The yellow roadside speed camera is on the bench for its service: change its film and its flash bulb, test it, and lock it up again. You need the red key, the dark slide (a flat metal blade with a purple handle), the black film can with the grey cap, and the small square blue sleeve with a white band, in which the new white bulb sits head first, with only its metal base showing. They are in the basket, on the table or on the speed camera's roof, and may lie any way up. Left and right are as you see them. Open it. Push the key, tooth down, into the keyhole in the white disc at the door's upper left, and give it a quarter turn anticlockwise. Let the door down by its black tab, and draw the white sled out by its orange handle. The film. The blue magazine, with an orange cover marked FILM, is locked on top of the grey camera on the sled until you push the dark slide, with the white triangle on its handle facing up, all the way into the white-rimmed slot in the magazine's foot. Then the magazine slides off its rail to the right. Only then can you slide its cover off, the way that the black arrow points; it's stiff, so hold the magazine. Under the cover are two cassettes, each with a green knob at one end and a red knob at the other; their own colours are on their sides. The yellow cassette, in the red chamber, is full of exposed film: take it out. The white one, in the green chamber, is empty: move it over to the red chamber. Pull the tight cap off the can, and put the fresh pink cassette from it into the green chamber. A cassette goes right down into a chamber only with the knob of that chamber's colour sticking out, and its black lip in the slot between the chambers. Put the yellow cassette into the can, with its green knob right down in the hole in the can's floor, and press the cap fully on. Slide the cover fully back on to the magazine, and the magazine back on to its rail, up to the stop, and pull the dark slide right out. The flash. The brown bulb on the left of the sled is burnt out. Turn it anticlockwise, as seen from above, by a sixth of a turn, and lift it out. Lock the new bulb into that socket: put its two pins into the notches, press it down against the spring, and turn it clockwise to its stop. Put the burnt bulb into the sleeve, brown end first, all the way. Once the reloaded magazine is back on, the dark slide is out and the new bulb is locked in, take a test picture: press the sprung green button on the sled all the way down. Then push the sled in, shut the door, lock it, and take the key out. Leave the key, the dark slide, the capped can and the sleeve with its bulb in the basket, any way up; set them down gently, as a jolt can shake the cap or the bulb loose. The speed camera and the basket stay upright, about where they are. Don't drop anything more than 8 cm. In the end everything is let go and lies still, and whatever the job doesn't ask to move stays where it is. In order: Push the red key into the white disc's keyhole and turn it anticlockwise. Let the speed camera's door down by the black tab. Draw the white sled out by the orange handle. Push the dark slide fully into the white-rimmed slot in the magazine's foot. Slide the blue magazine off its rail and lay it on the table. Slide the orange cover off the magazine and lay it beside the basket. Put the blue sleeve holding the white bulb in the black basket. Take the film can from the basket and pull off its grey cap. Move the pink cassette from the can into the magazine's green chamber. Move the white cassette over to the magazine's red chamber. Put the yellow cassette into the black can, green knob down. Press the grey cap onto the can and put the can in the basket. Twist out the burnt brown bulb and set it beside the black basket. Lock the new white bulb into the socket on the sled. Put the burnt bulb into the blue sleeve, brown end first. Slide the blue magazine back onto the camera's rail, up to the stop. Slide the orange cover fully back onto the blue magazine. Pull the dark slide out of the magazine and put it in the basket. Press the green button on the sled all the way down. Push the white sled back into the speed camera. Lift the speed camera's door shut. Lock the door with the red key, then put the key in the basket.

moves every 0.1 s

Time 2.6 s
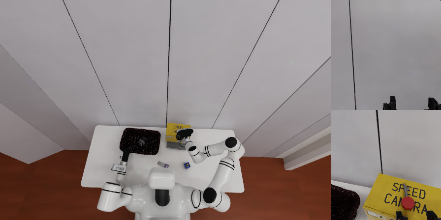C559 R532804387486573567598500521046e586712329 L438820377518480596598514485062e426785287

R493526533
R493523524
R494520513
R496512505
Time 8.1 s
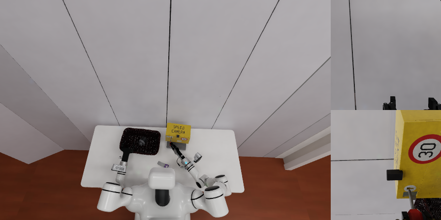C559 R514821374439500579500600500027e584773296 L438820377518480596598514485062e426785287

R499499506
R500500506
R500500506
R500500506
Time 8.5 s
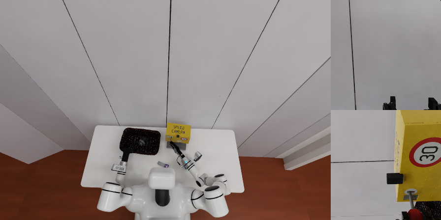C559 R514822376439500579500600500027e583773297 L438820377518480596598514485062e426785287

R500499505
R500499505
R500500507
R500500506
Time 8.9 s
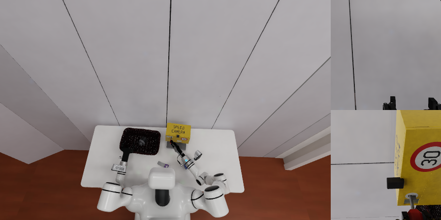C559 R515822378439500579500600500027e583773298 L438820377518480596598514485062e426785287

R500499505
R500499506
R500500506
R499500505
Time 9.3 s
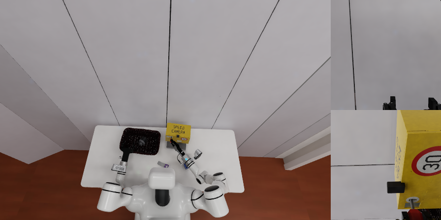C559 R515822380439500579500600500027e582773299 L438820377518480596598514485062e426785287

R499500504
R500500504
R500500503
R500500502
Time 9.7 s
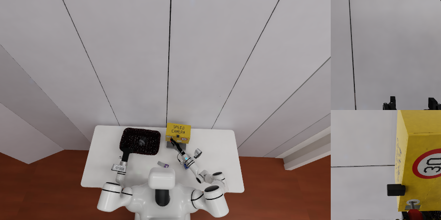C559 R515822381439500579500600500027e582773300 L438820377518480596598514485062e426785287

hold
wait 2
R500499501499501492490
R500499500499501484490
R502499500498500482490
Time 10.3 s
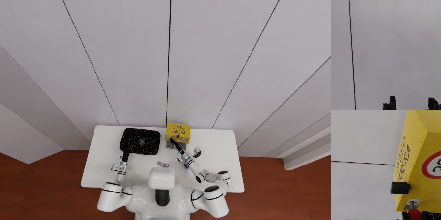C559 R515822381440510580515599499028e589769301 L438820377518480596598514485062e426785287

R501499500497500483490
R502499500497500483490
R502499500497500482490
R501499500497500483490
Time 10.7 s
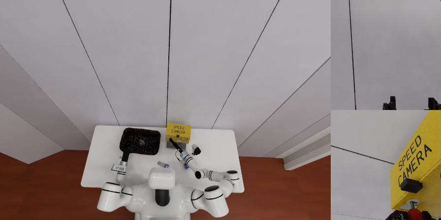C559 R515821381446529579542590496027e597762301 L438820377518480596598514485062e426785287

R501499500497501484490
R501499501497501483490
R501499501497501483490
R501499502498501483490
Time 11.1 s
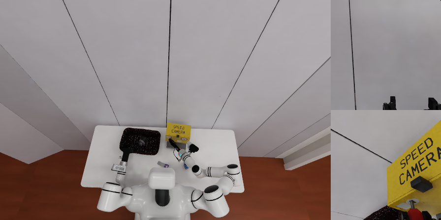C559 R515822381456546577564576492028e596756308 L438820377518480596598514485062e426785287

R501498502498501482490
R501498502498501482490
R501498502499500482490
R501498502499500481490
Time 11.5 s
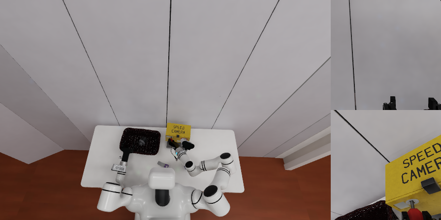C559 R515822381468557575580559490028e589749320 L438820377518480596598514485062e426785287

R500498502499501481490
R500498502499501482490
R500498502499500482490
R500498502499500481490e459484515
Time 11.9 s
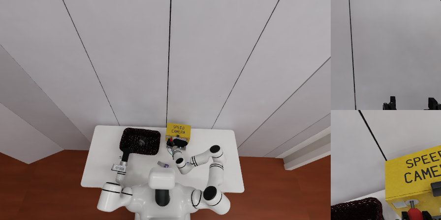C559 R515822381485567573593535488028e575744329 L438820377518480596598514485062e426785287

R500498501499501481490e456486512
R500498501499501482490
R500498501499500482490
R500498501499500486490
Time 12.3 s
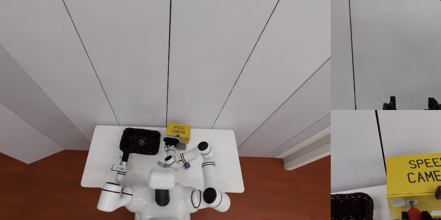C559 R515822381503571571599508487028e558739333 L438820377518480596598514485062e426785287

R499498501500500490490
R500498501500500492490
R500498501500500493490
R500498501500500493490
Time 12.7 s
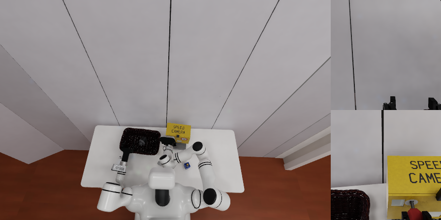C559 R515821381513571569599495487028e550738333 L438820377518480596598514485062e426785287

R500499501500500493490
R499498501500500493490
R499498501500500493490
R500498501500500496490
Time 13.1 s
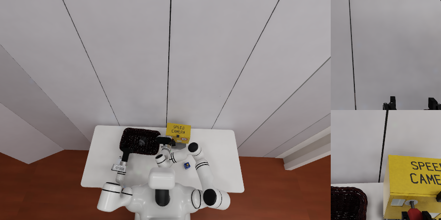C559 R515821381520570568598486487027e545738332 L438820377518480596598514485062e426785287

hold
hold
R500500500
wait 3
R500500500500500500514
R500500500500500500513
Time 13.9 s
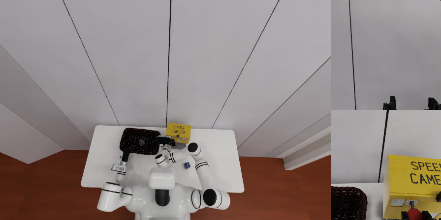C559 R515821381520570568598485487028e544738332 L438820377518480596598514485062e426785287

R500500500500500500511
hold
hold
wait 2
R499495495
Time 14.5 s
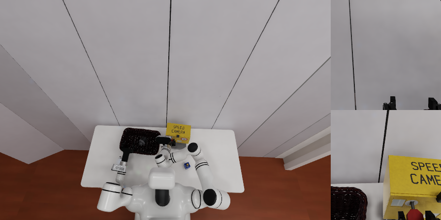C559 R515821381520570568598485487039e544738332 L438820377518480596598514485062e426785287

R498490491
R498481493497500502460
R501475495494501503460
R510472514487502506474
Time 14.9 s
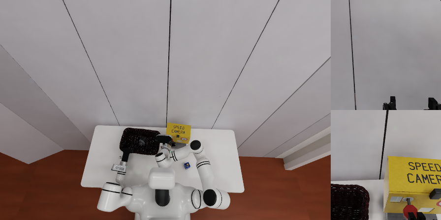C559 R514814377517577562599487489004e549733334 L438820377518480596598514485062e426785287

R515474528480502509493
R531481535479505511500
R538492529478505511500
R532505521484505507500
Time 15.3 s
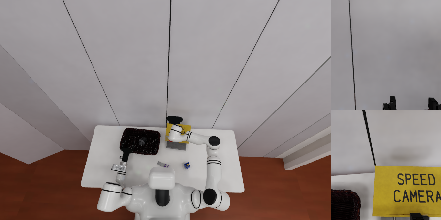C559 R525809388507593536599497489000e566724335 L438820377518480596598514485062e426785287

R519511515492504505500
R505517506496501503500
R502518505
R499511498
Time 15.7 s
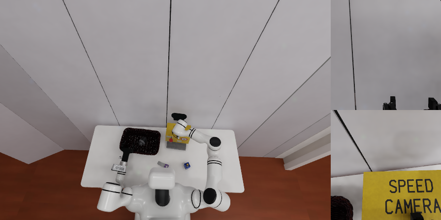C559 R528814391504595531599500487000e567727335 L438820377518480596598514485062e426785287

R500504493
R499501488501500500500
R500501483502500499500
R500504475
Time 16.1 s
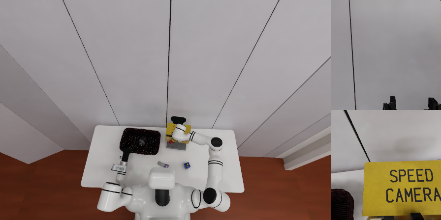C559 R527815385504595532599500487000e570727335 L438820377518480596598514485062e426785287

R499506470502500499500
R500510468503500499500
R499512469504499499500
R499516471503499500500
